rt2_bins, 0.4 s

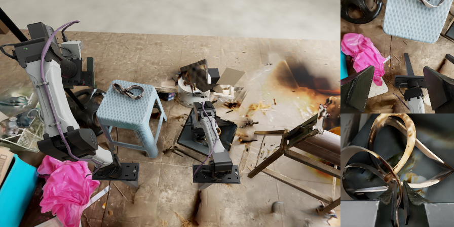R 361 -277 -406, 21 -68 -70, -95 -30 0, 10. L 261 320 303, 46 1 -89, 2 -100 0, 87. Camera -148 -31 844, 48 2 -88, 3 -100 -1

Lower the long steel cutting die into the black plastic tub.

0 128 128 128 128 128 128 180 128 128 128 128 128 128 0
